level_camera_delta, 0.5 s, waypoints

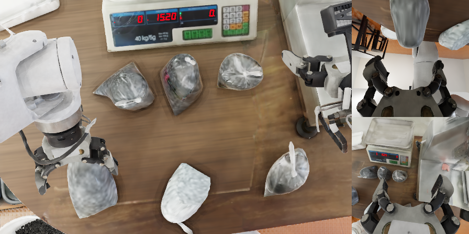R 233 597 254, -21 58 79, 97 0 26, 119. L -175 729 43, 7 80 -59, 98 7 21, 118. Camera 875, 0 98 22, 100 0 0

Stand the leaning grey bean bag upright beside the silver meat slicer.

R500500500500500500501 L493587501501501501501
